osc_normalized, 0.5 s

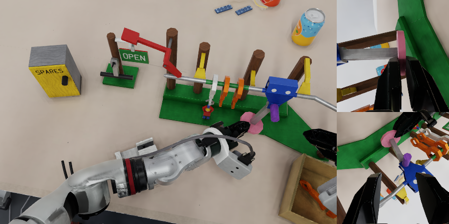R 314 -262 192, 48 53 -70, 9 76 64, 39. L 376 -164 73, 67 -66 -33, -18 29 -94, 7. Camera 75 -59 662, 45 10 -89, 22 -97 0

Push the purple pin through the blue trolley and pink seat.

[0.005, 0.008, -0.003, -0.005, -0.005, -0.006, 0.03, -0.007, -0.093, -0.043, -0.321, -0.023, 0.045, 0.42]
